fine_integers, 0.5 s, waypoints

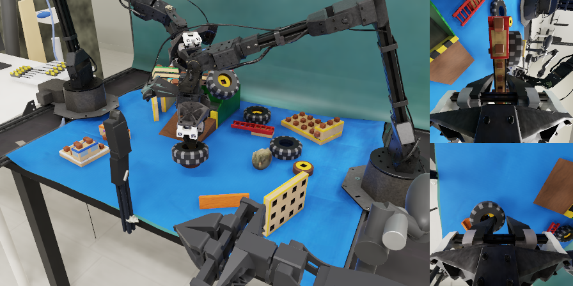R -122 -20 87, 2 12 -99, 94 35 6, 24. L 24 60 189, -39 -66 -65, -32 -56 76, 31. Camera -777 -448 546, 75 42 -51, 49 -87 0
-12178,-1975,8696,-17596,-25386,-1721,2406,2394,6004,18936,22095,-5946,-2833,3100

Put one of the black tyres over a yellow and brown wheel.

-13704,-248,4908,-17834,-25486,-150,0,2444,6069,18942,22105,-6012,-2775,0
